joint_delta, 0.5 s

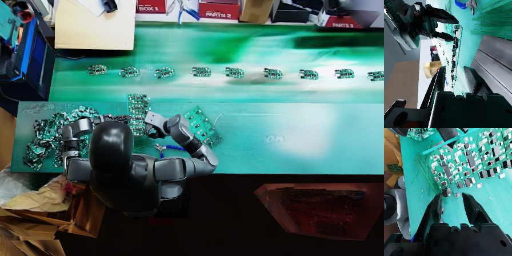R joints -22 -39 20 -38 9 70 59, 198 -48 60, 8 67 -74, 95 -28 -16, 37. L joints -18 25 9 6 50 -79 -39, 236 40 83, 27 -89 -35, -8 35 -93, 33. Camera -197 -206 1360, 30 0 -95, -1 -100 0

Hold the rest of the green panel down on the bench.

R501500500500500500500463 L483481445495576556552485
